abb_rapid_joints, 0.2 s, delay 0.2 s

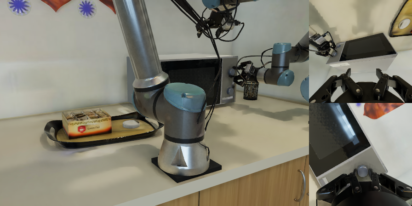R joints 91 -97 147 -49 -273 299, 464 -246 194, 100 7 -1, 4 -49 87, 47. L joints 6 -108 116 -118 -43 -64, 370 22 381, 75 -15 -64, 20 98 1, 87. Camera -603 833 372, 85 -47 -23, -49 -87 0
T_ROB_R: MoveAbsJ [90.8,-97.2,146.8,-49.0,-273.2,299.4], vmax, fine, tool0;
T_ROB_R: g_MoveTo 47.0;
T_ROB_L: MoveAbsJ [6.0,-107.5,116.2,-118.2,-43.0,-63.8], vmax, fine, tool0;
T_ROB_L: g_MoveTo 87.0;

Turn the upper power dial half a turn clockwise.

T_ROB_R: MoveAbsJ [91.1,-96.6,146.4,-49.3,-272.9,299.3], vmax, fine, tool0;
T_ROB_R: g_MoveTo 47.4;
T_ROB_L: g_MoveTo 87.3;
